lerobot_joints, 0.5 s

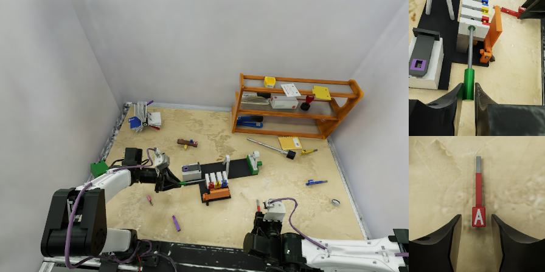R joints 85 66 21 -30 54 72, 140 -156 37, 82 2 -57, 2 -100 0, 39. L joints 4 81 34 -20 73 52, 240 171 100, 19 -95 -27, -94 -25 22, 14. Camera -83 53 819, 62 4 -79, 8 -100 2
{"right_j1.pos": 84.6, "right_j2.pos": 65.6, "right_j3.pos": 20.9, "right_j4.pos": -30.3, "right_j5.pos": 54.2, "right_j6.pos": 71.9, "right_grip.pos": 44, "left_j1.pos": 3.8, "left_j2.pos": 80.6, "left_j3.pos": 33.9, "left_j4.pos": -19.6, "left_j5.pos": 73.1, "left_j6.pos": 51.7, "left_grip.pos": 16}

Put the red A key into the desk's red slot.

{"right_j1.pos": 84.4, "right_j2.pos": 65.3, "right_j3.pos": 20.1, "right_j4.pos": -29.2, "right_j5.pos": 55.7, "right_j6.pos": 70.7, "right_grip.pos": 45, "left_j1.pos": 3.8, "left_j2.pos": 80.6, "left_j3.pos": 33.9, "left_j4.pos": -19.6, "left_j5.pos": 73.1, "left_j6.pos": 51.7, "left_grip.pos": 0}
